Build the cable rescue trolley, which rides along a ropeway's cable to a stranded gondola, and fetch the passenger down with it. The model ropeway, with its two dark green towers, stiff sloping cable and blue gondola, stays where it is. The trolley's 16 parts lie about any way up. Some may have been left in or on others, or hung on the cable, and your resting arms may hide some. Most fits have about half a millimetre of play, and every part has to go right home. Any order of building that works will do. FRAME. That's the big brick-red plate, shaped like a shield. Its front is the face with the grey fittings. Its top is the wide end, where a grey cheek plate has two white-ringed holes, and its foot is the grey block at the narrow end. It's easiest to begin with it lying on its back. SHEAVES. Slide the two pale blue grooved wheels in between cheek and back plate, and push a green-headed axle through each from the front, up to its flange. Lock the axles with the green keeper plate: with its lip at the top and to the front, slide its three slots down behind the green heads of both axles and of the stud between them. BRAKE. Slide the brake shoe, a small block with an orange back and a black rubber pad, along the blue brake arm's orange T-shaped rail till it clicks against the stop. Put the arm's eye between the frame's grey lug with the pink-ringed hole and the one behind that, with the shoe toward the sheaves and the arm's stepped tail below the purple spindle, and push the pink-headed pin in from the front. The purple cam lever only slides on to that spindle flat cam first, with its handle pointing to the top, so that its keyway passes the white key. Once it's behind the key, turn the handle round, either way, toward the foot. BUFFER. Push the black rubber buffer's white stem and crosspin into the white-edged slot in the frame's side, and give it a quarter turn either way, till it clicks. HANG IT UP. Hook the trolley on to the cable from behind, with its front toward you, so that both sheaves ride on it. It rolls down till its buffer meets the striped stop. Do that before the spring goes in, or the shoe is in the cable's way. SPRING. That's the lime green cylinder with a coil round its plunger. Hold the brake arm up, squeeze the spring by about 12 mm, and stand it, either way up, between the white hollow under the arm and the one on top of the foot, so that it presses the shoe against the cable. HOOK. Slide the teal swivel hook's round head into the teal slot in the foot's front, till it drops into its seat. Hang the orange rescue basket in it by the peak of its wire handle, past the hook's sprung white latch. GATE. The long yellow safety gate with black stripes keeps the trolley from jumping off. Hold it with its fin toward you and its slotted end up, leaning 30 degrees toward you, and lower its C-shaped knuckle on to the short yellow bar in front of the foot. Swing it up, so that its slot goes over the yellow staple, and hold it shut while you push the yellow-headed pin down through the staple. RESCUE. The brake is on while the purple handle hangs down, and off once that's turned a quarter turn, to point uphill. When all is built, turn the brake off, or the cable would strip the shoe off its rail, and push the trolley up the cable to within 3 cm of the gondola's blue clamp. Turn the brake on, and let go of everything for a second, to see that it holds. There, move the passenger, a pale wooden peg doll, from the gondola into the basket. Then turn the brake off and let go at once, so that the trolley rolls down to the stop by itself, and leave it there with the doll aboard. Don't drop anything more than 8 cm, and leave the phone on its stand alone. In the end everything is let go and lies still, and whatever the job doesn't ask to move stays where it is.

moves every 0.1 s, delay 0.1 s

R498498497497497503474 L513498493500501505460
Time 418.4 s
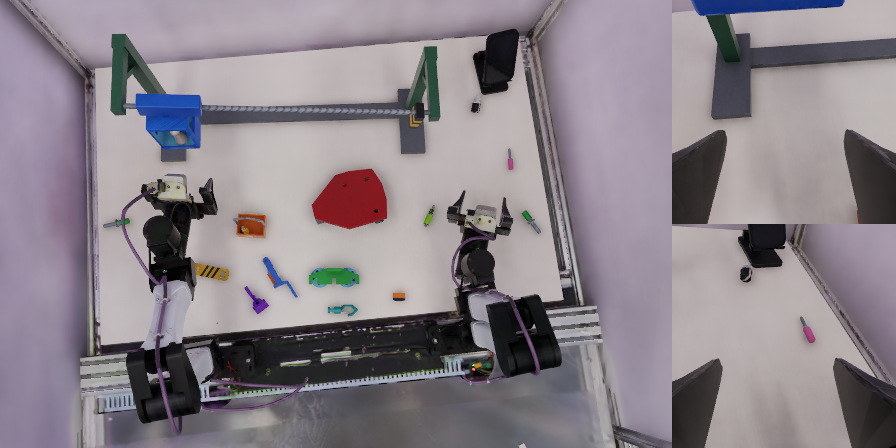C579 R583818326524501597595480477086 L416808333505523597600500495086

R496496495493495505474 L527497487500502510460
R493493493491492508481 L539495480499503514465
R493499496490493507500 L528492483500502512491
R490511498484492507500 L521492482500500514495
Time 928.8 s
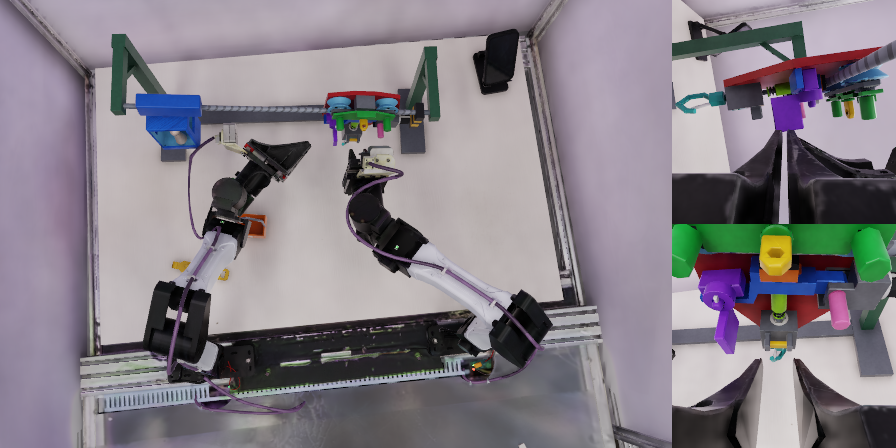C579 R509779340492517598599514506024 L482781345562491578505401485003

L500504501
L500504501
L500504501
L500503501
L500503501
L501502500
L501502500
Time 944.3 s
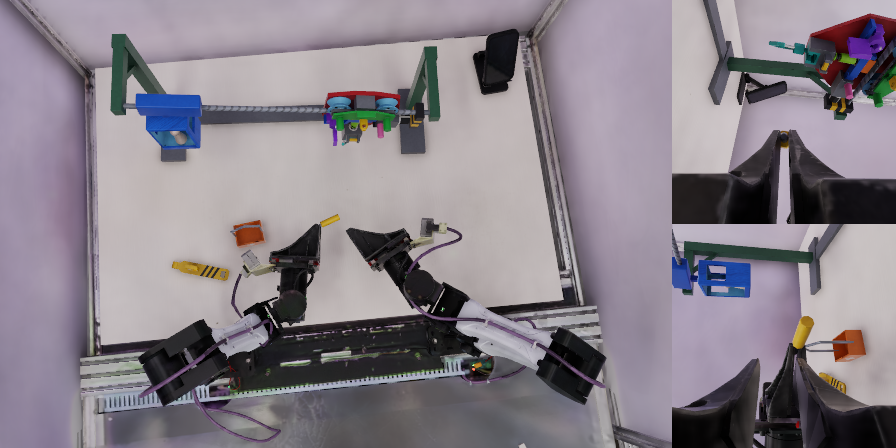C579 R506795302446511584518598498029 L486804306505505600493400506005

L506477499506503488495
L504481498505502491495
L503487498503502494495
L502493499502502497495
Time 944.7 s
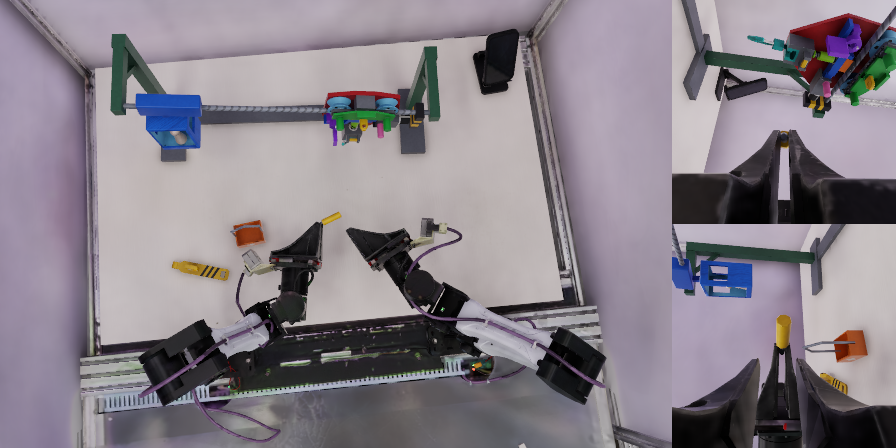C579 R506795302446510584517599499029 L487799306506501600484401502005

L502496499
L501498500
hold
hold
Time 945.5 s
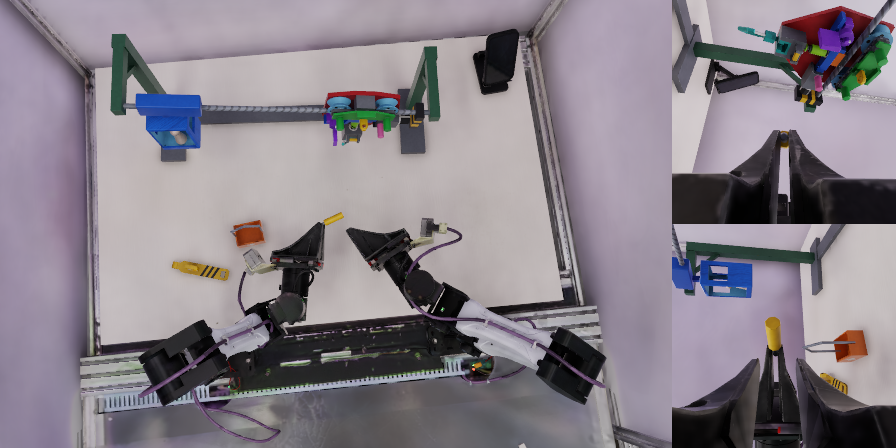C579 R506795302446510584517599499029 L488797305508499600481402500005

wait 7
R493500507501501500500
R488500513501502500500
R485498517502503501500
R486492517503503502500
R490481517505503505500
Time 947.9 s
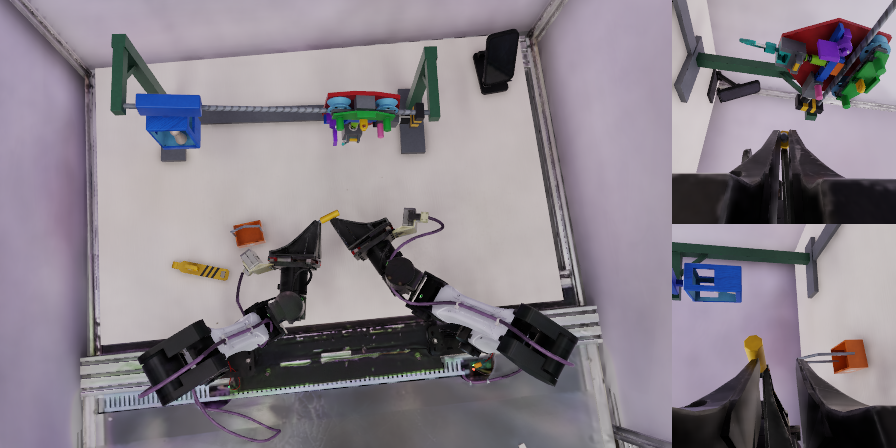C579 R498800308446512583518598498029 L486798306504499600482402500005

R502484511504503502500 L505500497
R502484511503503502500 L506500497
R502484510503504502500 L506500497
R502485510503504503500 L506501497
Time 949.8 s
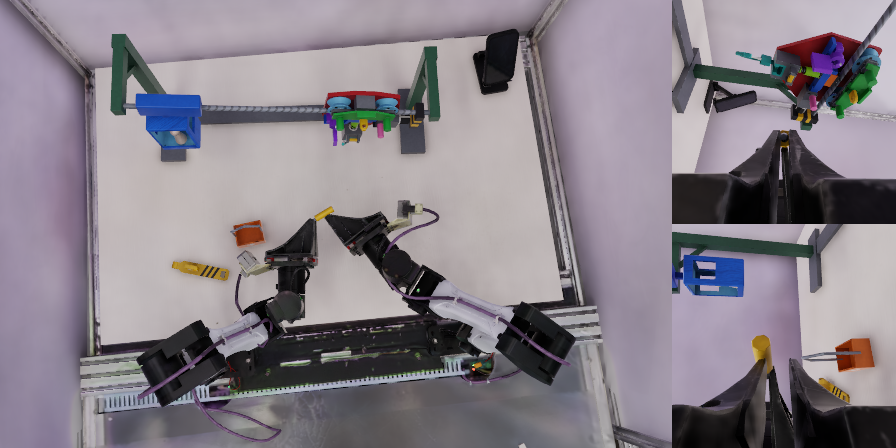C579 R495797310443512581519598499009 L483797307499499600482402499005

R510487517503508502500 L515500494500508499495
R510487517503508502500 L515500494500508499495
R510487517503508502500 L515500494500508499495
R510487516503508502500 L515500494500508499495
R510487517503508502500 L515500494500508499495
R510487517503508502500 L515500494500508499495
R510487517503508502500 L515500494500508499495
R510487516503508502500 L515500494500508499495
R510487517503508502500 L515500494500508499495
R510487517503508502500 L515500494500508499495
R510487516503508502500 L515500494500508499495
R512487511503508502540 L515500494500508499495
R514486507503508502540 L515500494500508499495
R515485505503508503535 L515501494500508500495
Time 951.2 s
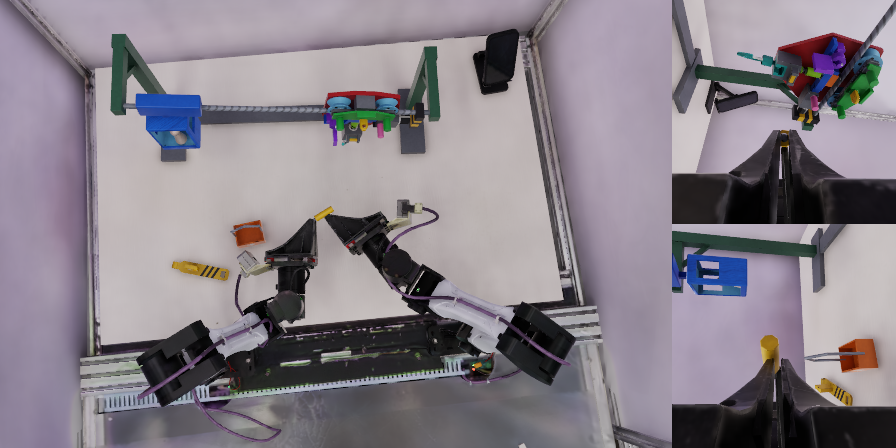C579 R495797310443513581520598498022 L483797307499499600480402498005

R515479502504507505505 L516508495499508503495
R515483500503506505500 L513508496498506503495
R512492495501504502500 L499508503498499503495
R511500493 L492507506499495502495
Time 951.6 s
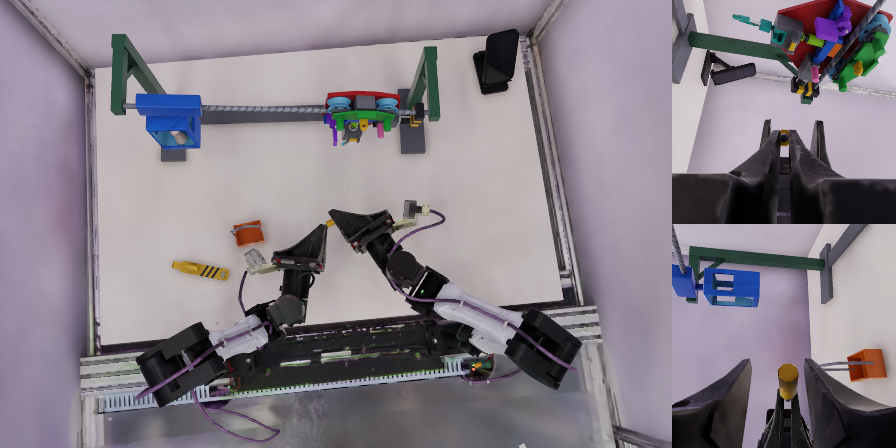C579 R498792311447508584516599501042 L490796304512498599480402501005

R510503491 L491504506499494501495
R508503492 L491503505499494501495
R505500493 L491501504500495500495
R504499495 L492500504500495500495
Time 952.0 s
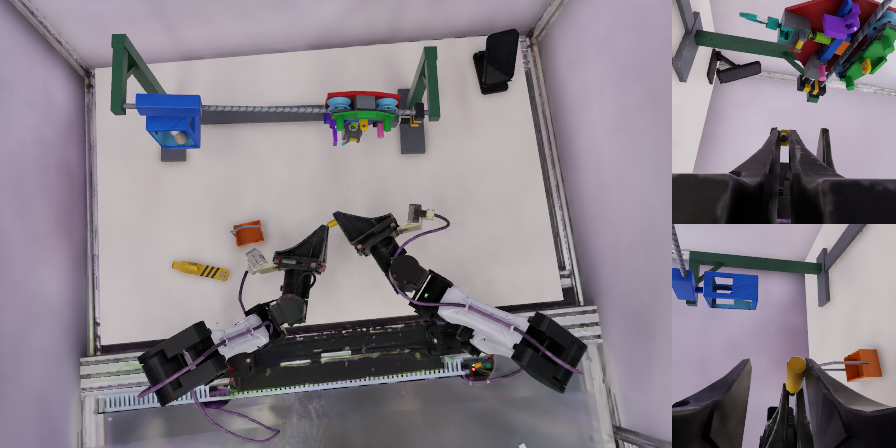C579 R500792310448509585517598500042 L490798304512499599481402502005

R503500496 L494500503500496500495
R503500496 L496500502
R503500496 L498499502
R503500497
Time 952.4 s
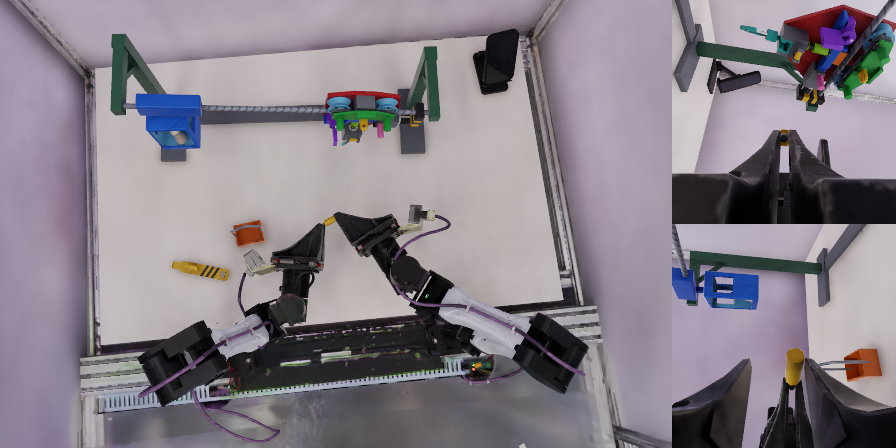C579 R500792309448509585517599500042 L488798305508500600482402501005

R502501498 L502498500
R501504500 L503498499
R500505500 L504498499
R499503500 L503498499
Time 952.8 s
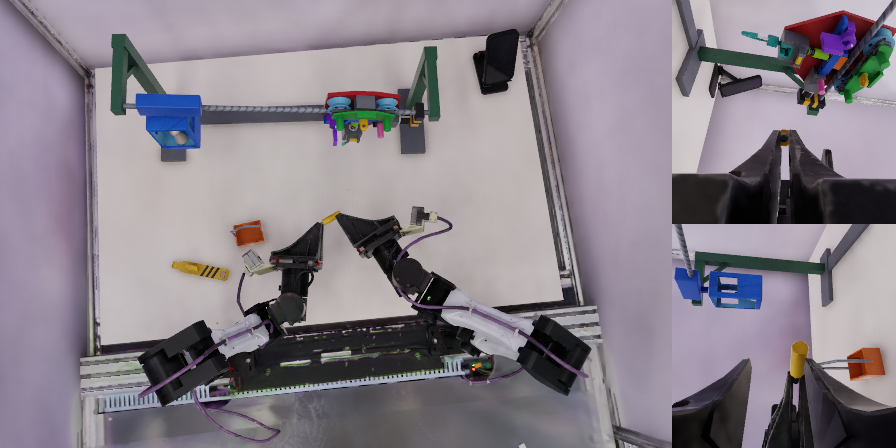C579 R501791308449508585516599501042 L487798305506500600482402501005

R499503500 L503498499
R499503500 L503497499
R499503501 L503497499
R499503501 L502497499
R499503501 L502497499
R500501500 L501497500
L501497500
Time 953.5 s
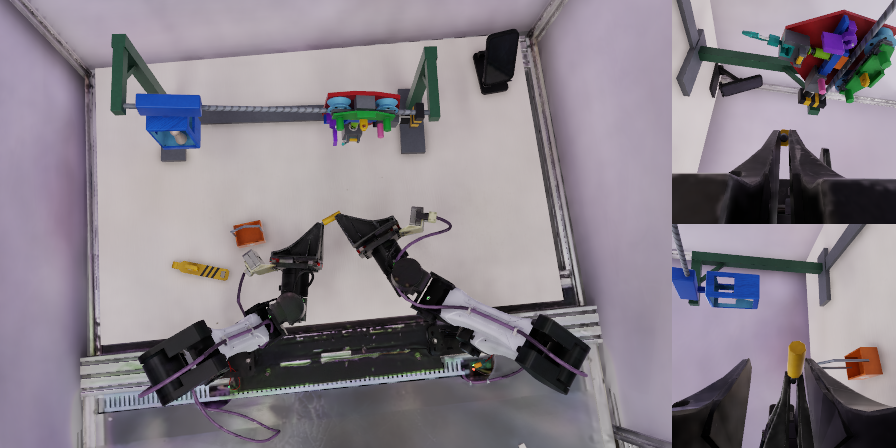C579 R501792309449509585517599500042 L487798305507500600482402501005

L500497500
L501497499
L500497500
L500498500
L499497501
L500497500
L500498500
L500498500
L500498500
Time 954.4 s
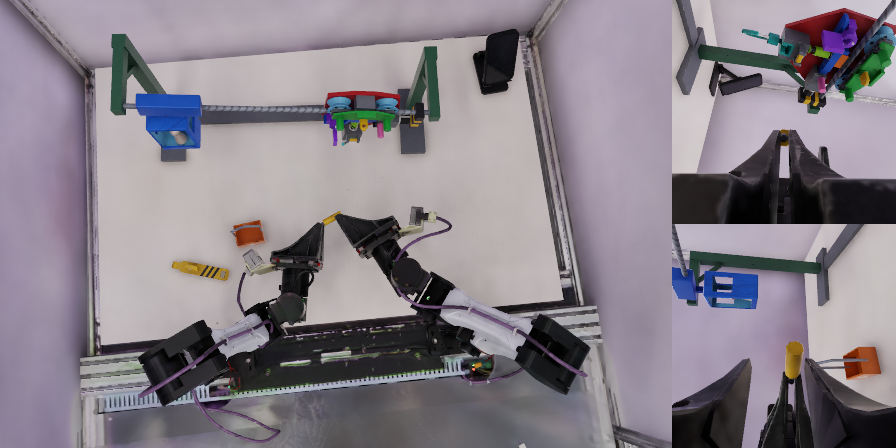C579 R501792308449509585517599500042 L488798305507500600482402501005

hold
hold
hold
hold
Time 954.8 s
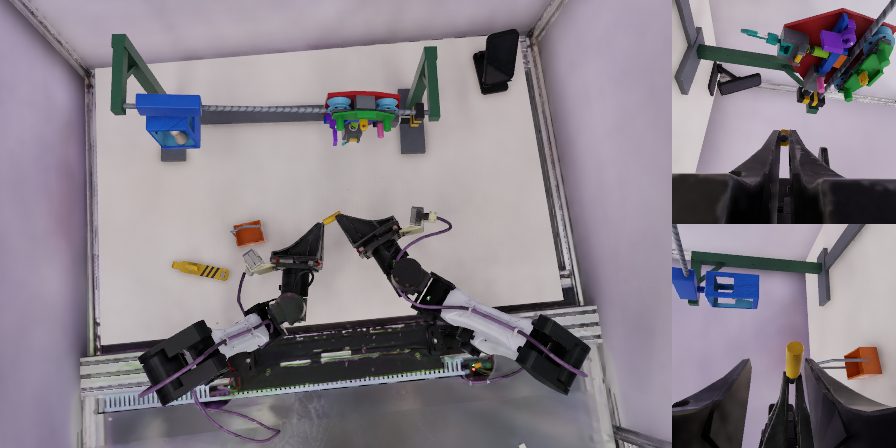C579 R501792308449509585517599500042 L488798305507500600482402501005

hold
R497506501499496500500
R495511501498493500500
R495512501498493500500
R493514501498493499500
R491511501498492500500
R492507501499493501500
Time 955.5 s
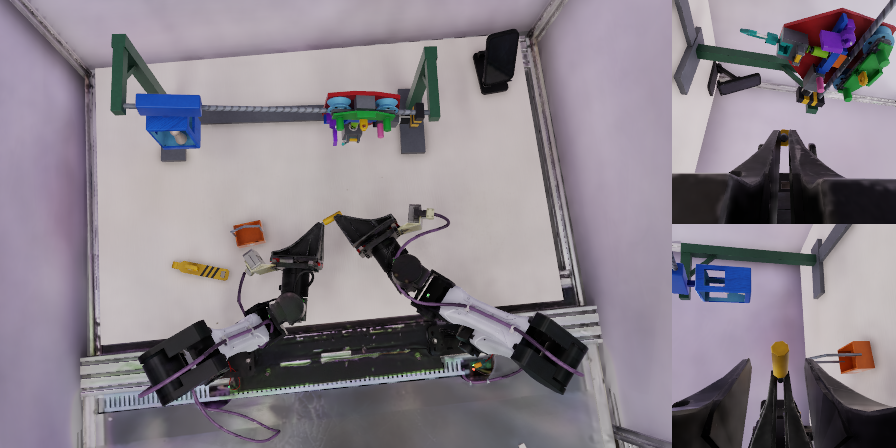C579 R500795309445512583518598498042 L488798305507499600482402501005

R492504504500495501500
R492500504501497502500
R493498505501498502500
R493496507501498502500
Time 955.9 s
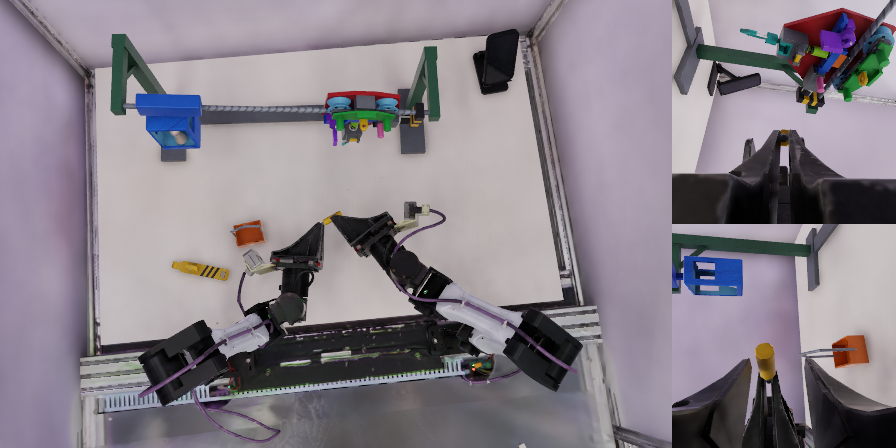C579 R498799309442514580520598497042 L488798305507499600482402501005

R492493509502498503500
R492491509502499503500
R493489507502499504500
R495489506502499503500
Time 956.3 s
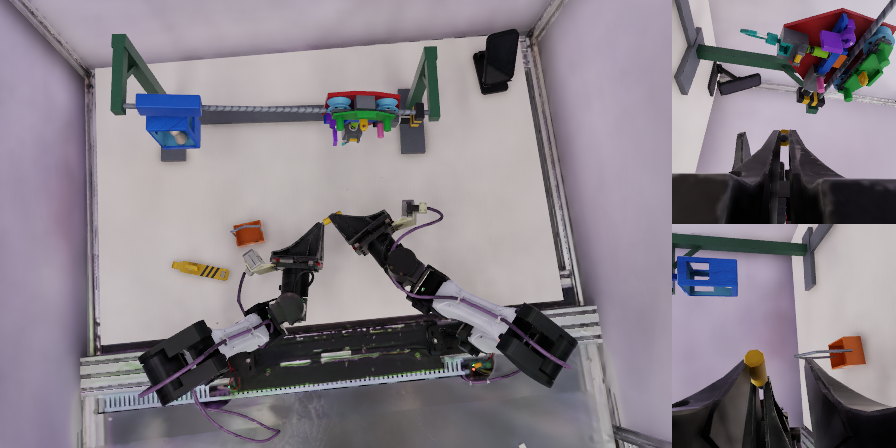C579 R497800310442515580520598497042 L488798305507500600482402501005

R495489505502499503500
R495489505502499503500
R495489505502499503500
R496490504502499503500
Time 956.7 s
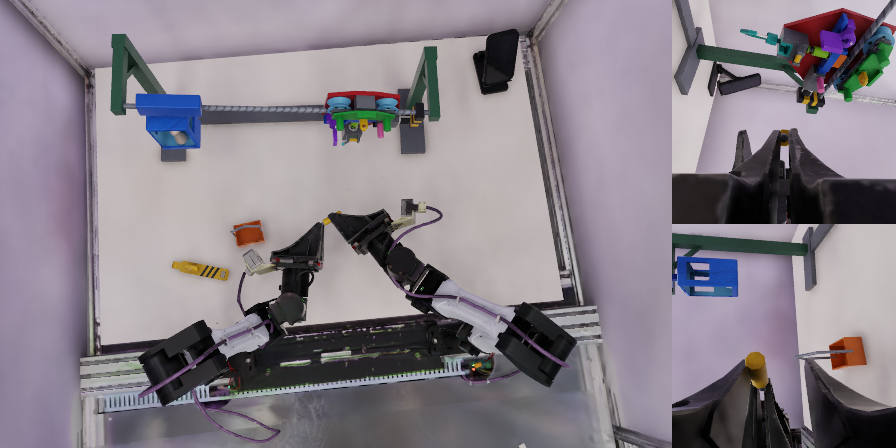C579 R497799311442514580519598497042 L488798305507500600482402501005

R497492502502499502500
R499495501
R499498500
hold
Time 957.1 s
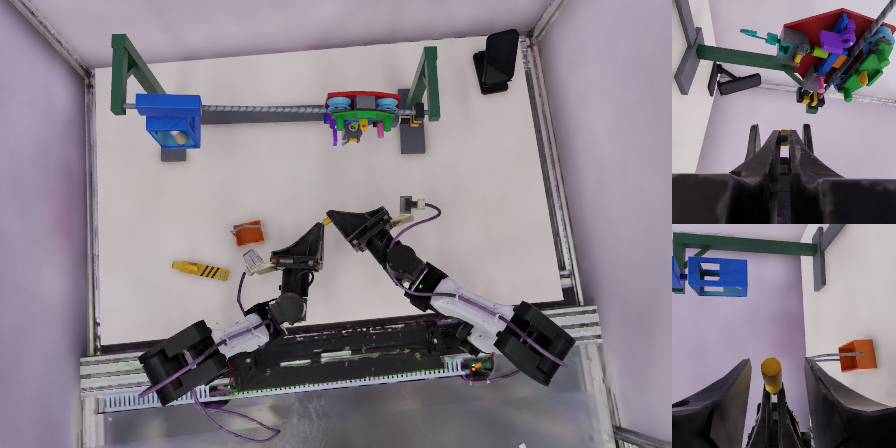C579 R496797312441512580517599498042 L488798305507499600482402501005

hold
hold
R500500500500500500482
R500499499500500500482
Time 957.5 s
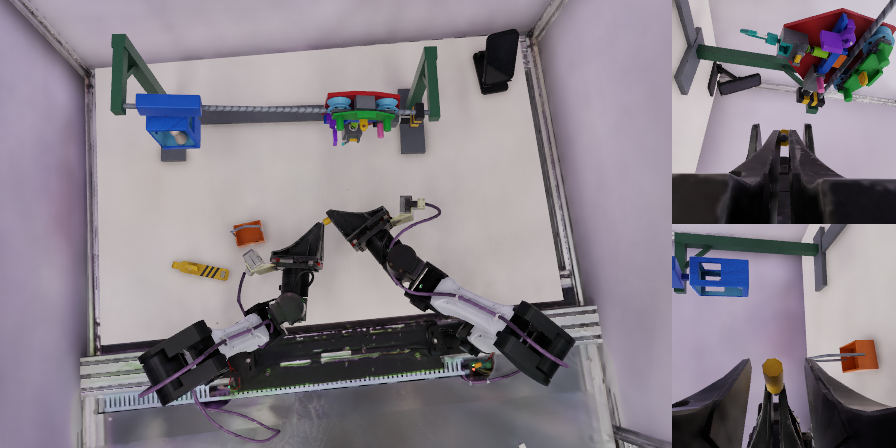C579 R496797312441511580517599499039 L488798305507499600482402501005

R500499499500500500463
R500499499500500500475
R500499500500500500486
R500500500500500500488
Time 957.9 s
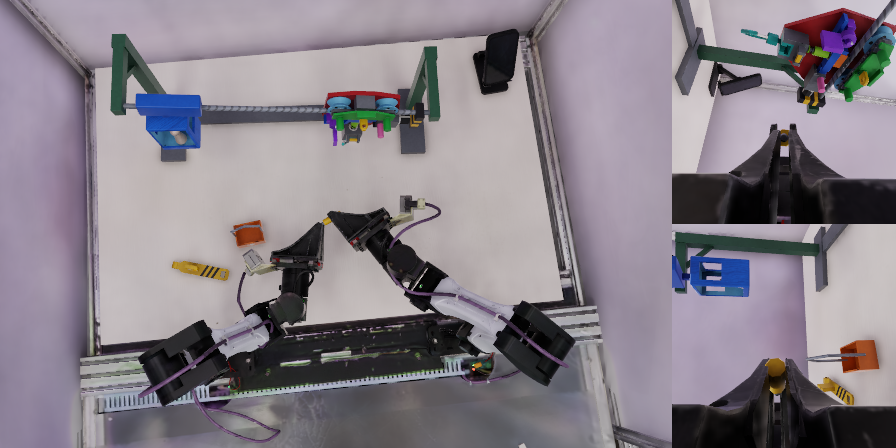C579 R496797312441511580517599499013 L488798305507500600482402501005

R500500500500500500488
R500499500500500500488
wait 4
L500499500500500500517
L500499500500500500516
L500499500500500500515
hold
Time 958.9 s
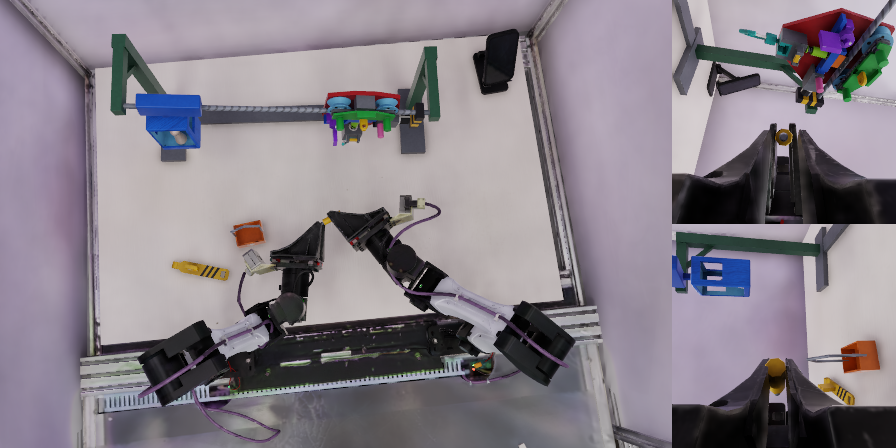C579 R496796312441511580517599499013 L488798305507499600482402501020

L500502500
L500502500
L500503500
L499503486
L498503475
L497504467
L493508475
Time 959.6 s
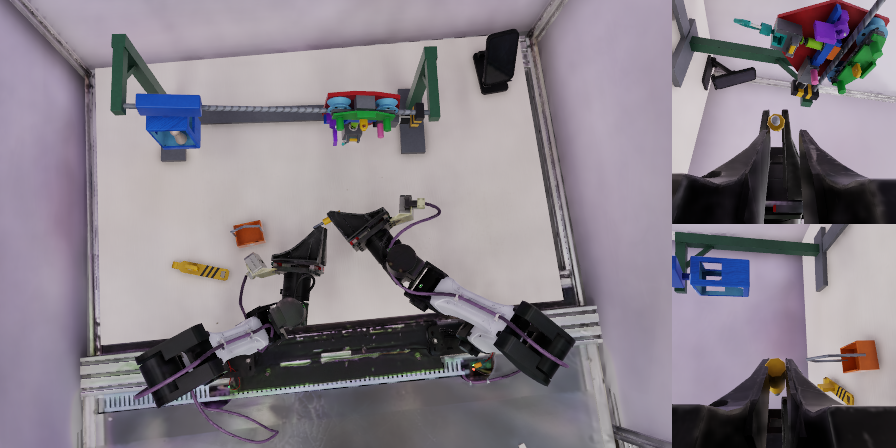C579 R496797312441511580517599499013 L489796301509498600479402500020

L490511481498497503500
L490512484498497504500
L492512483498498504500
L492512484498498504500
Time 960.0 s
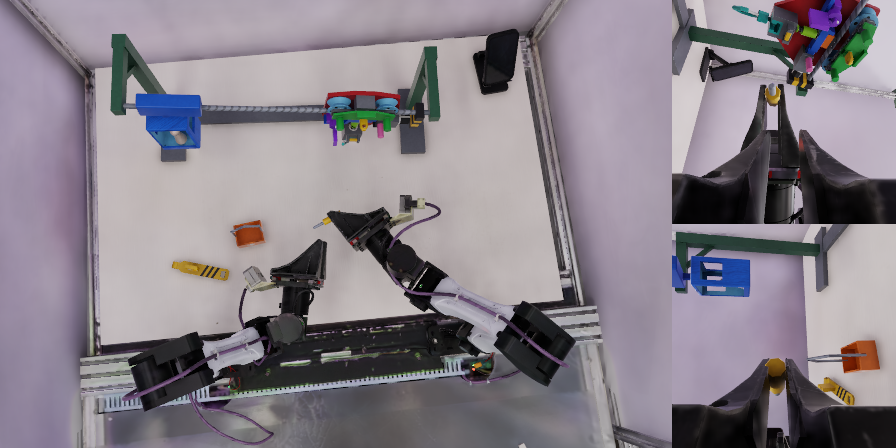C579 R496796312441511580517599499013 L489795294509498600477403500020

L492513487498498505500
L493514488498498505500
L493514489498498506500
L494514489498498506500
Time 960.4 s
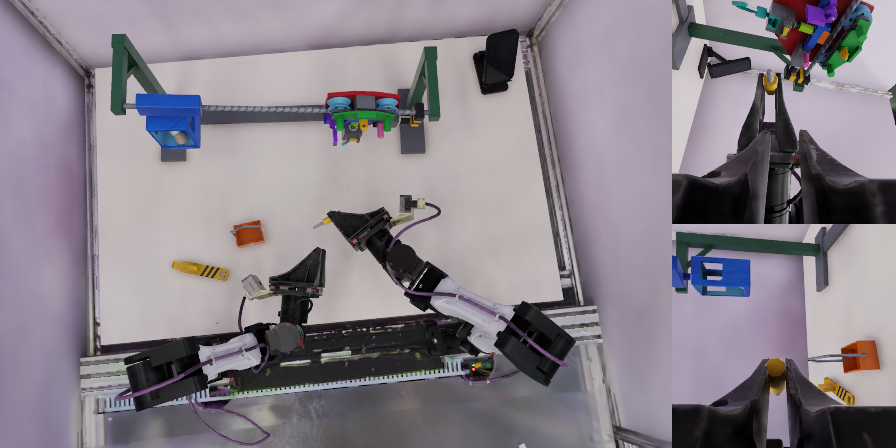C579 R496796312441511580517599499013 L488794291509498600477403500020

L494514490498499506500
L494514492498499506500
L494515495498499507500
L495515497498499507500
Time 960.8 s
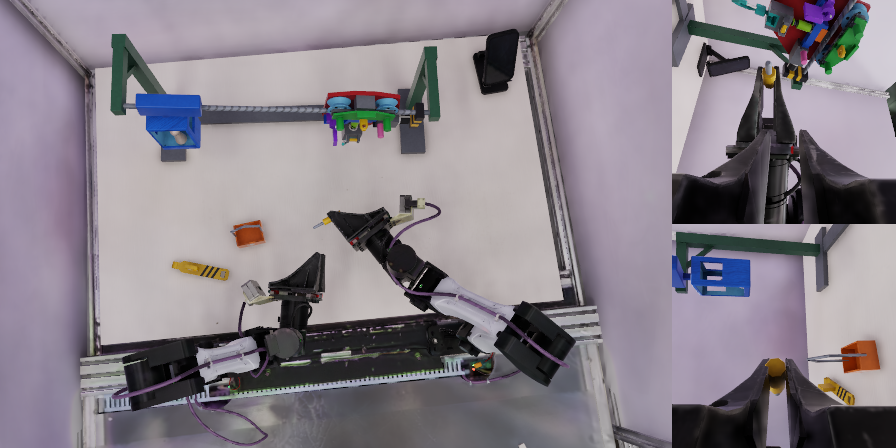C579 R496796312441511580517599499013 L488794289508498600475403500020

L496516498498499507500
L497517497498500508500
L497516497498500508500
L498515498499500507500
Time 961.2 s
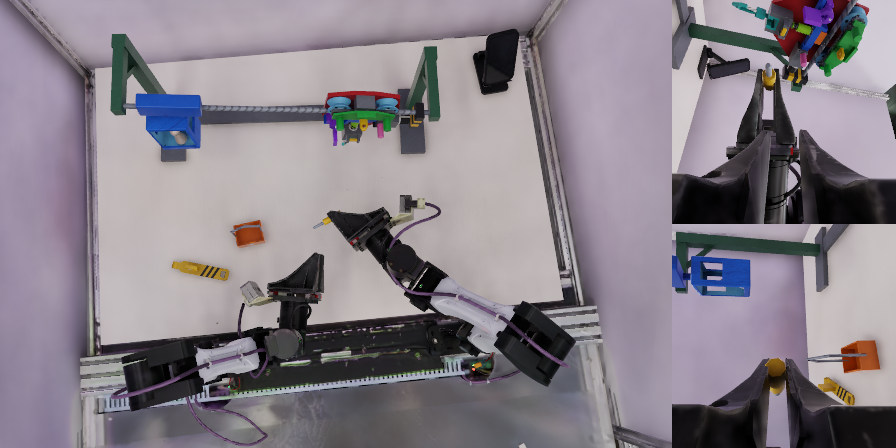C579 R496796312441511580517599499013 L487795288507498600477403500020

L499510499499500505500
L500506500500500503500
L500503500
hold
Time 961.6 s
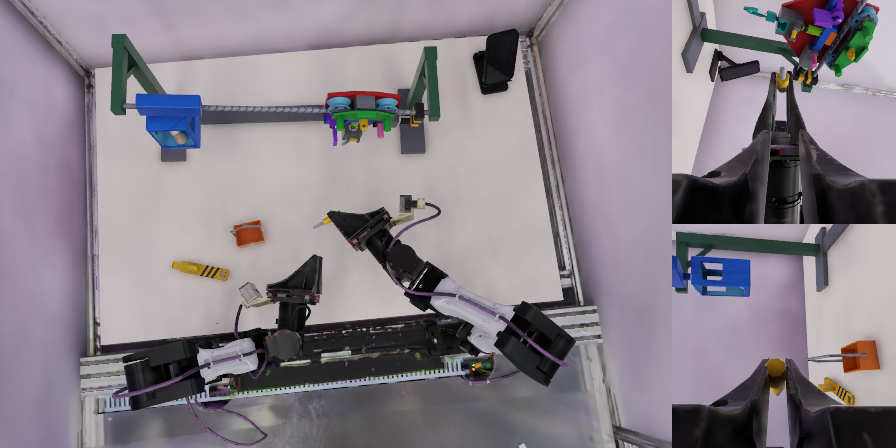C579 R496796312441511580517599499012 L486797288507499600481402501020

hold
L501497500
L500497500
L500498500
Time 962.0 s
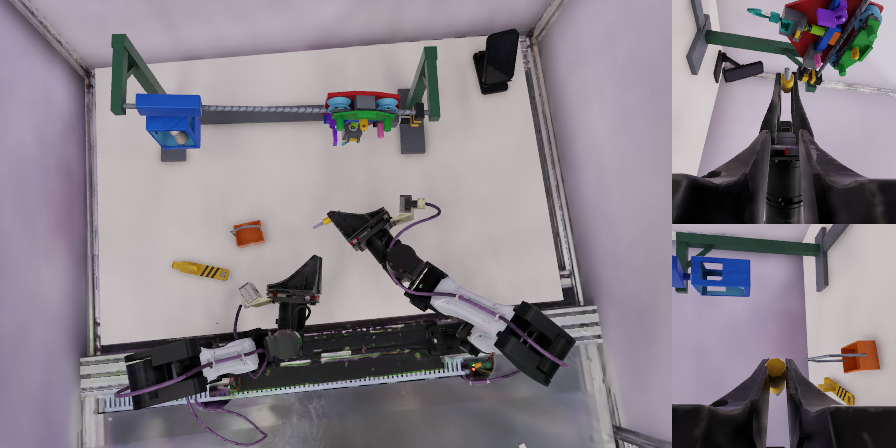C579 R496796312441511580517599499012 L486798288507499600482402501020

hold
hold
hold
hold
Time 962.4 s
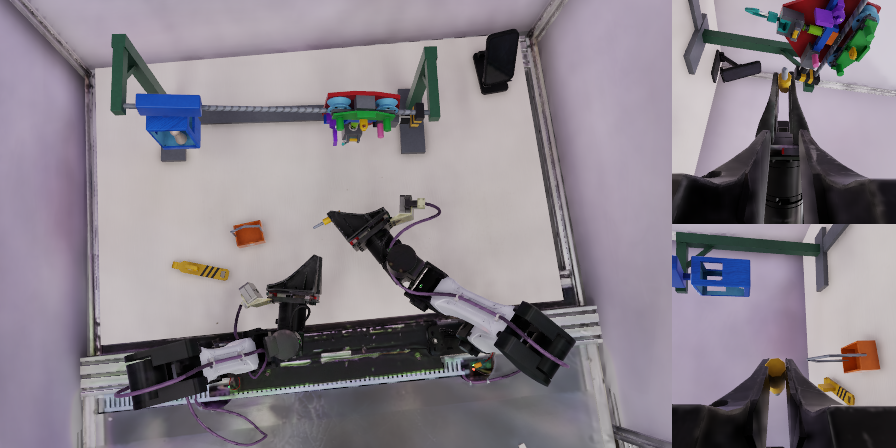C579 R496796312441511580517599499012 L486798288507499600481402500020

L496502501499500508513
L492504501499499516513
L488506501498499523510
L485508501498499528500
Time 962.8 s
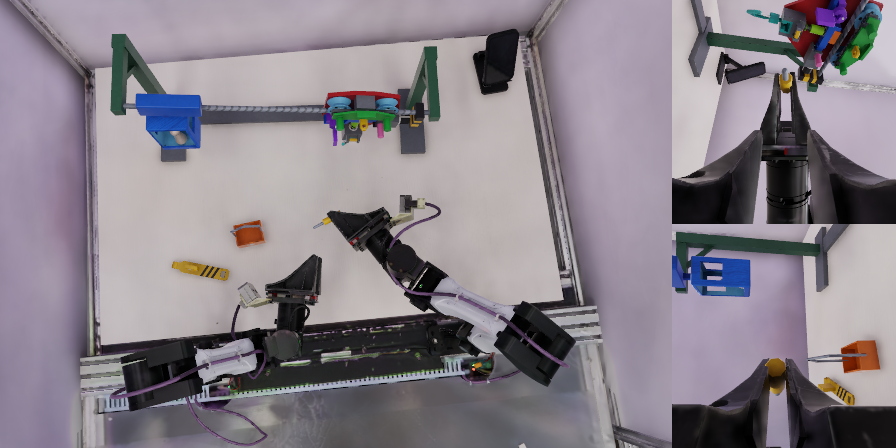C579 R496796312441511580517599499012 L486797288507500600487401501033

L485512501497499532500
L485516502496499534500
L485518502496500536500
L485518502495500535500
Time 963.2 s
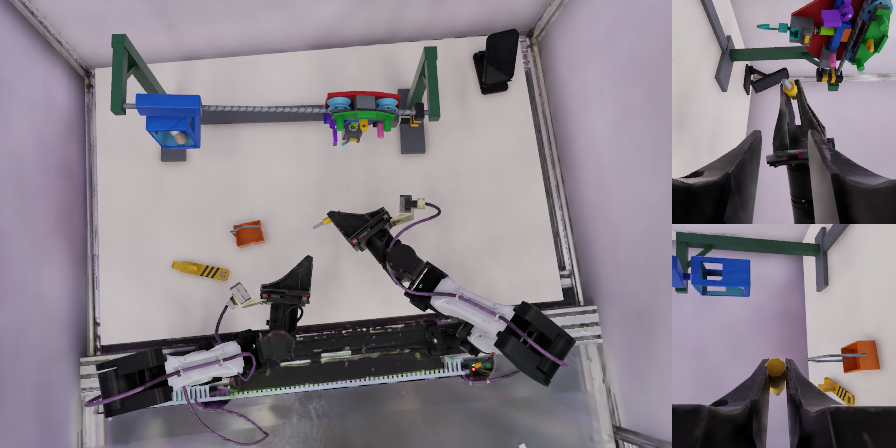C579 R496796312441511580517599499012 L482798287507502600510400502033

L486515502495501535500
L486513502495501534500
L487510502495501533500
L487509502495501532500
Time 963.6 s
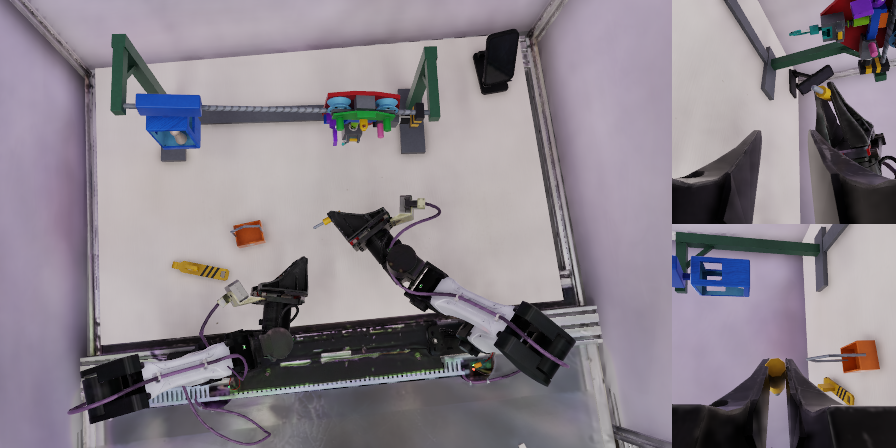C579 R496796312441511580517599499012 L477802287506508599539408505033

L486508502494501532500
L485508502494501532500
L484506502494502531500
L484507501494502531500
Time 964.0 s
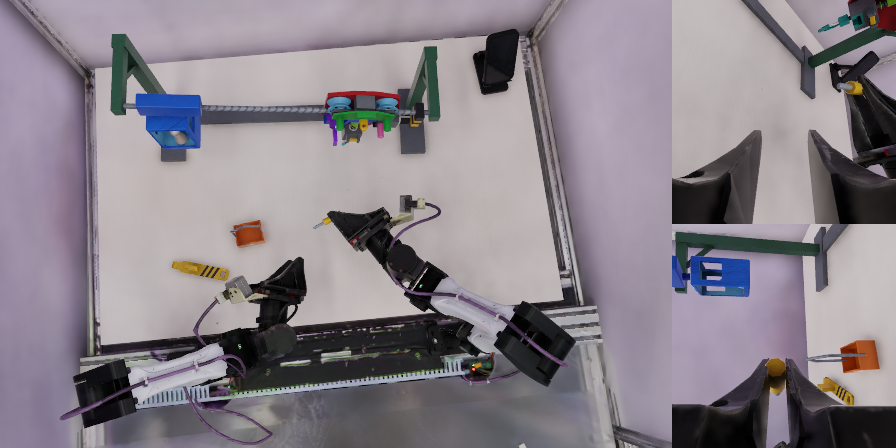C579 R496796312441511580517599499012 L474805287505514599563423508034

L483507501493502531500
L484505501493502530500
L483504501492503530500
L482504501492503529500
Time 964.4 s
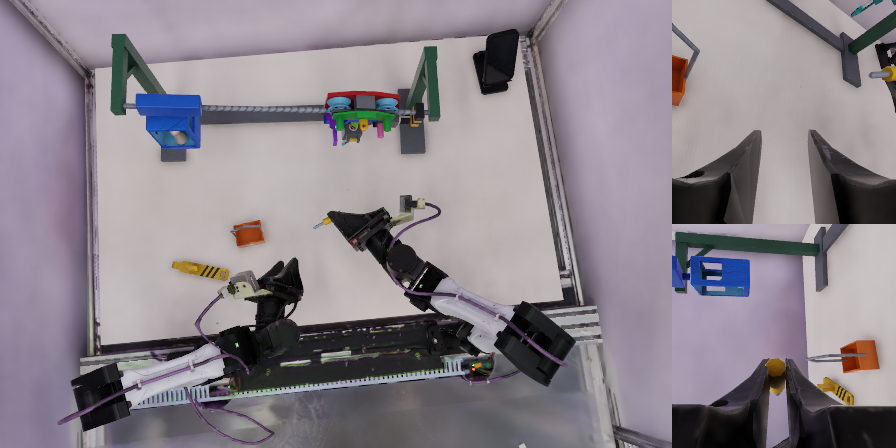C579 R496796312441511580517599499012 L470807288503520598582444510034

L482504500492503529500
L482504500492503529500
L482504500491504528500
L481504500491504529500
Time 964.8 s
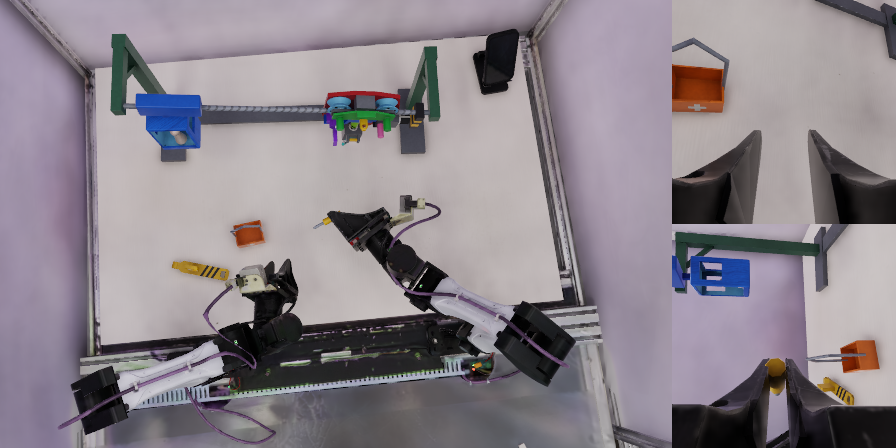C579 R496796312441511580517599499012 L466810287500528596594468509034

L481504500490504528500
L482504500490505528500
L483503500490505526500
L484502500491504523500
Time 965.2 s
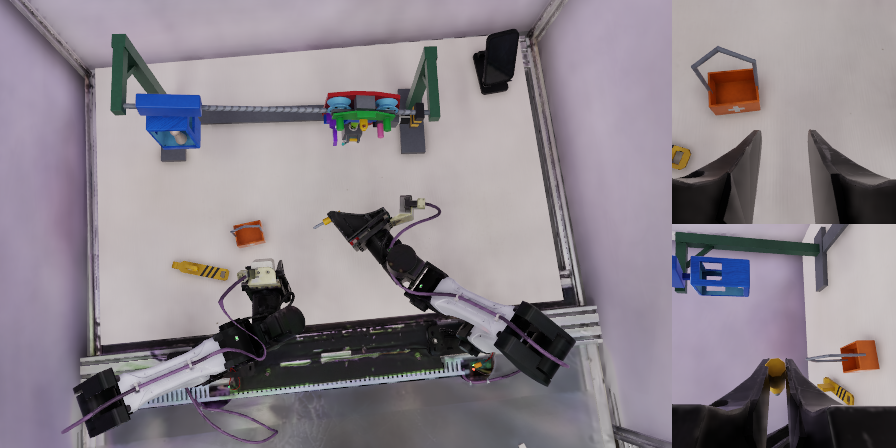C579 R496796312441511580517599499012 L462812287496536593600495506034

L486501500492504520500
L487500501493503518500
L487499501493503517500
L488498501493503516500
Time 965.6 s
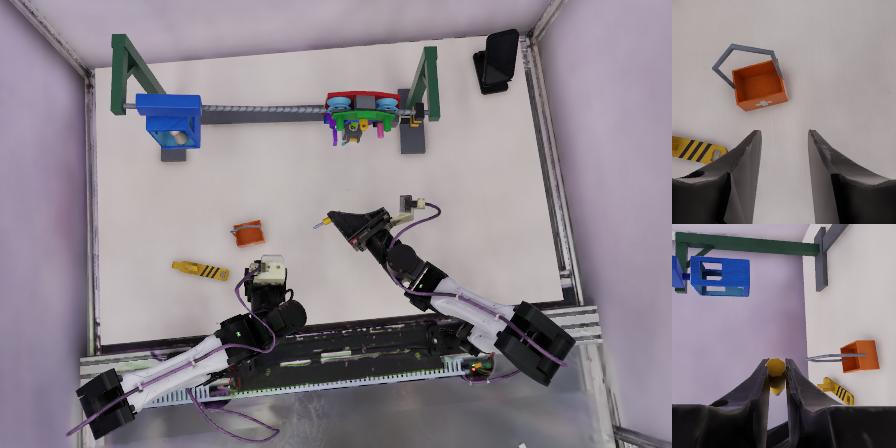C579 R496796312441511580517599499012 L458814287493542590599515501034

L491496501495502512500
L494494501497501507500
L496493501499500503500
L497492502
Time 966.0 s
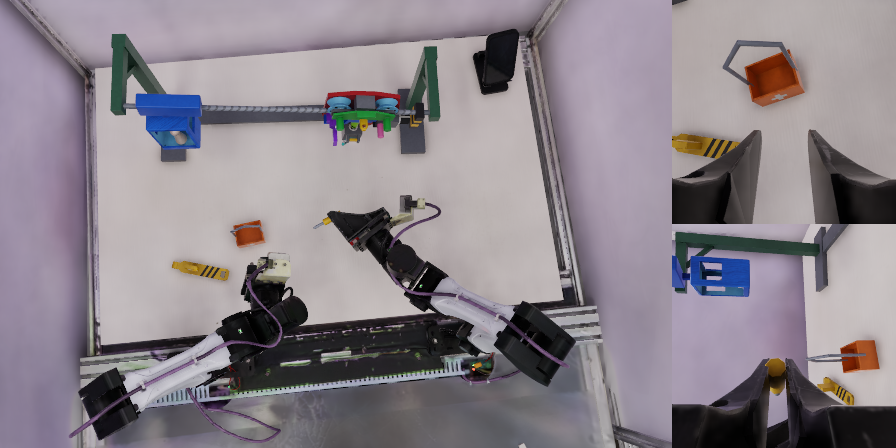C579 R496796312441511580517599499012 L456816287491546588596528496034

L497491503
L497491503
L498492503
L499494501
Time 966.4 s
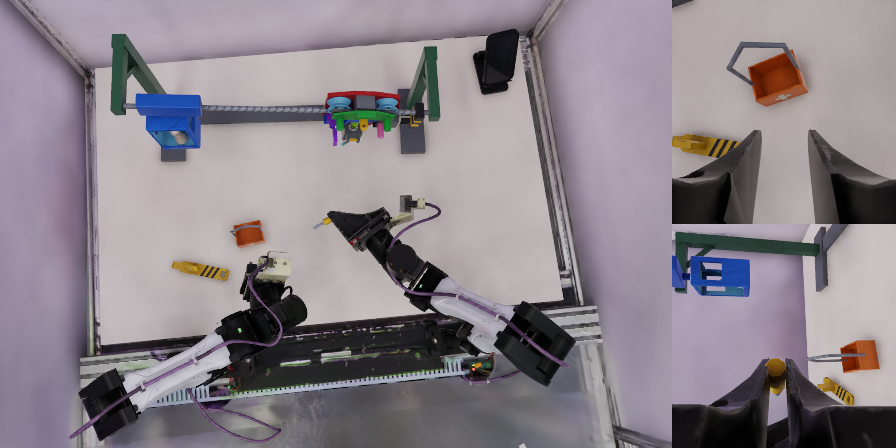C579 R496796312441511580517599499012 L456815287490546588596528496034

L499497500
L499498500
hold
hold
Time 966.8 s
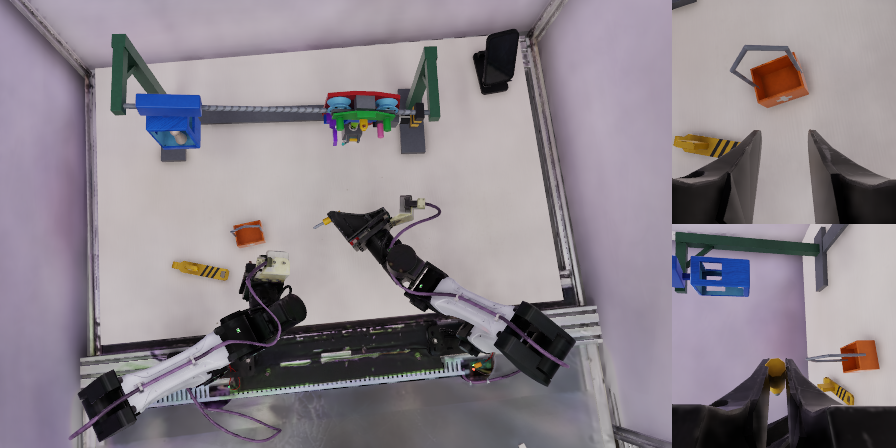C579 R496796312441511580517599499012 L455814287490546588596528497034

hold
L496502500497501507500
L491504500493503514500
L487507500489506520500
L485511499486508523500
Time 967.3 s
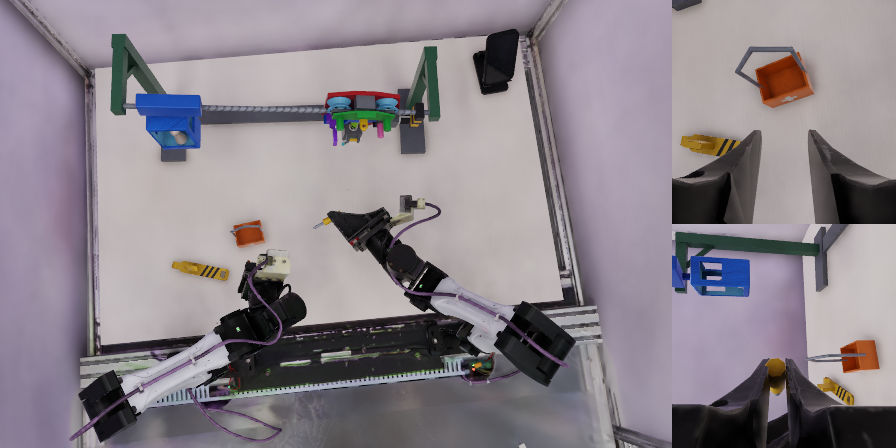C579 R496796312441511580517599499012 L454813288488547587595532496034

L485513497484510525500
L486513497484511525500
L486513497483512525500
L486513496482513525500
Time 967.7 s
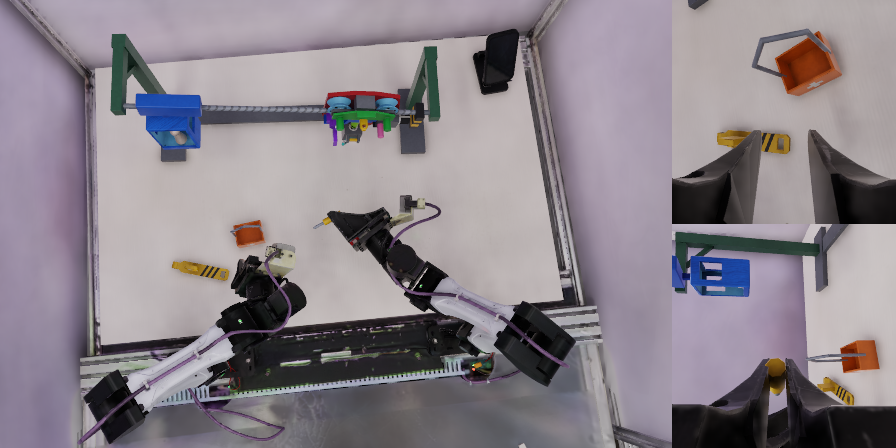C579 R496796312441511580517599499012 L449815288481555581584552484034

L486513496481513524500
L486513496481513523500
L485513497480513522500
L485513496480514522500
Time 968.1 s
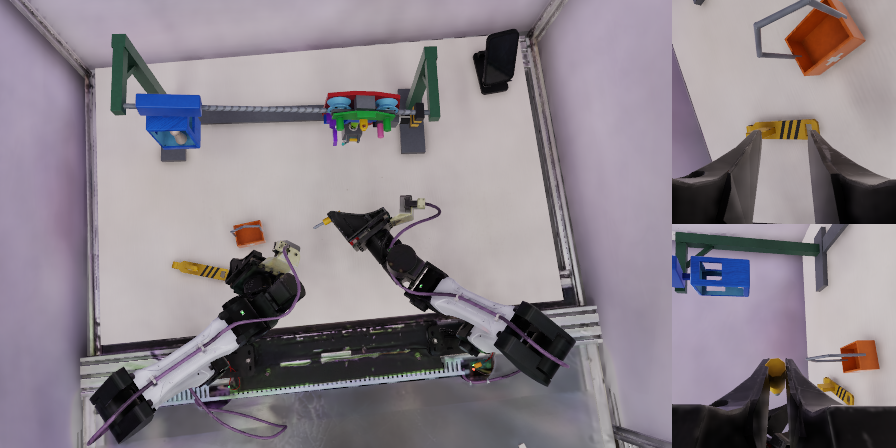C579 R496796312441511580517599499012 L444818288476563574569564467034

L486512496479514521500
L487512496479515520500
L486512496478515520500
L485512496478515519500
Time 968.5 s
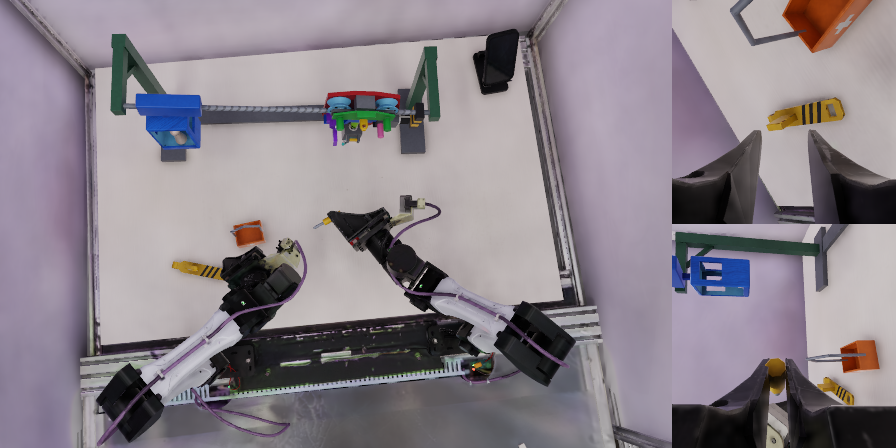C579 R496796312441511580517599499012 L439820287471571565552568449034

L485513496477516518500
L485513496476516517500
L486513496475516516500
L486512496475517515500
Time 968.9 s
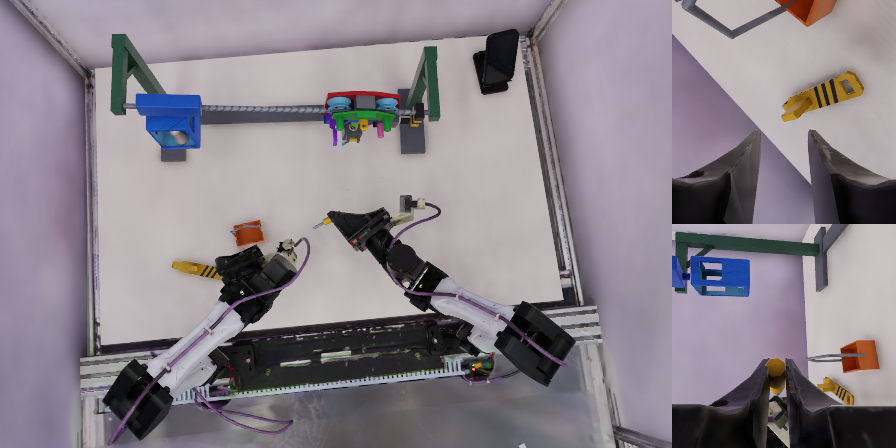C579 R496796312441511580517599499012 L435822287466576555537565433034

L486512495474517514500
L486513494474518513500
L486513494473518512500
L486514494473518511500
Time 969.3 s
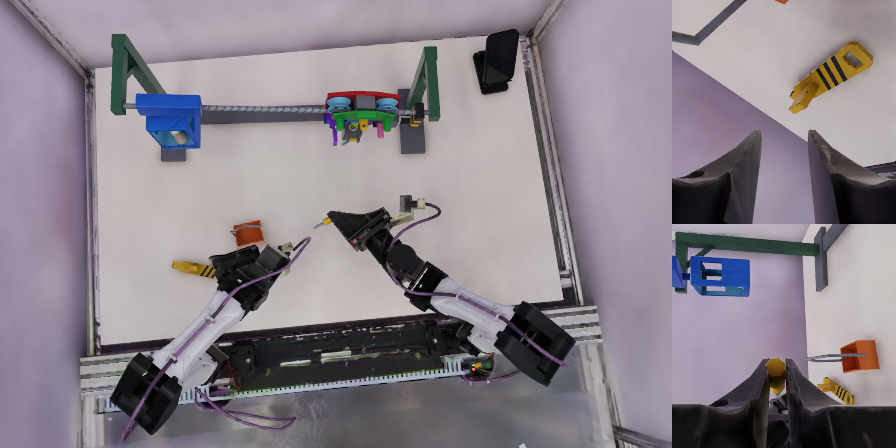C579 R496796312441511580517599499012 L430824287462582543520552417034

L485513494472518509500
L486513494472518508500
L486512493473518507500
L489512493475517505500
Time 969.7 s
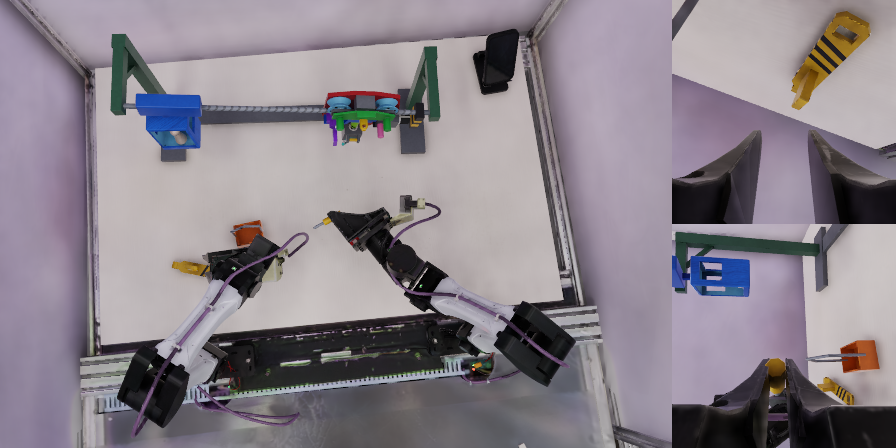C579 R496796312441511580517599499012 L424827288460587528503532405034

L491511493477515504500
L495509493483511502500
L495509493484510502500
L495509492484509502500
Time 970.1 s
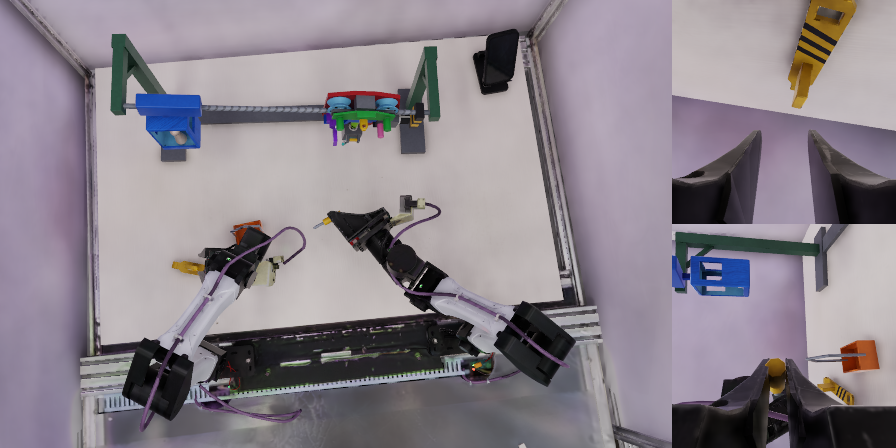C579 R496796312441511580517599499012 L422828288459589521493519402034

L492510491482509502500
L493510491482509502500
L495508491485507501500
L498507491488506500500
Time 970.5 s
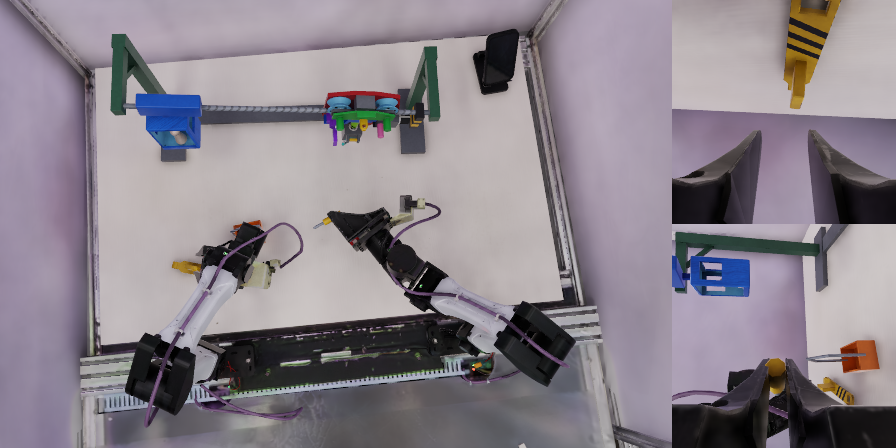C579 R496796312441511580517599499012 L419829288458590513486508401034

L500506492491504500500
L500506492492503500500
L500506492493502500500
L500506491493502500500
